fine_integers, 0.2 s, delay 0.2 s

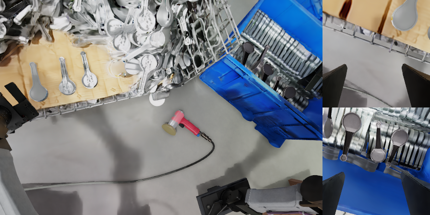R 326 -558 329, 50 -36 -78, -57 -82 1, 87. L 473 385 250, 48 17 -86, 33 -94 -1, 87. Camera 315 114 873, 12 -23 -97, -28 -94 19
32609,-55770,32853,26567,-8306,9201,8670,47333,38489,24996,-29042,-4900,-7862,8668

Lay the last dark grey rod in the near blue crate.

32466,-55357,33457,26542,-8313,9407,8662,47329,38490,24985,-29054,-4904,-7837,8700
